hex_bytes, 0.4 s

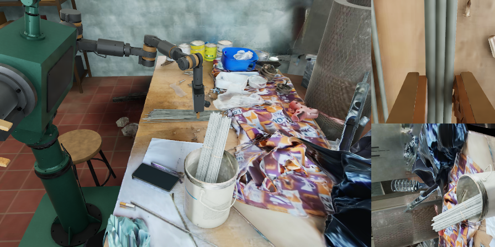R -297 276 329, 92 39 3, -39 92 -3, 72. L 58 706 1054, 3 100 -1, 4 -1 -100, 9. Camera 772, 0 58 81, 100 0 0

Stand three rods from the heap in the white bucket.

80080080080080080002779CA8E3BA716A159DCF25
